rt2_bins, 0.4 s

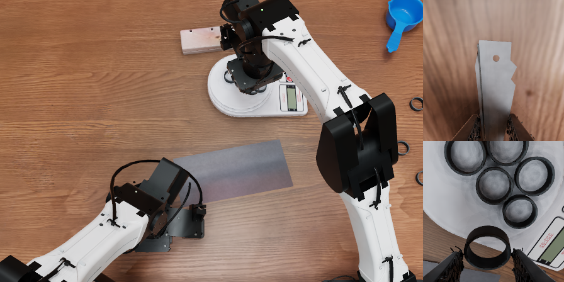R 430 -40 85, 4 2 -100, 43 -90 0, 31. L 143 164 14, 0 0 -100, -100 0 0, 17. Camera 21 46 901, 33 1 -94, -2 -100 -1

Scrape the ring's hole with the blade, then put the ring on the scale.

0 128 128 127 128 129 128 255 129 126 130 128 127 128 255
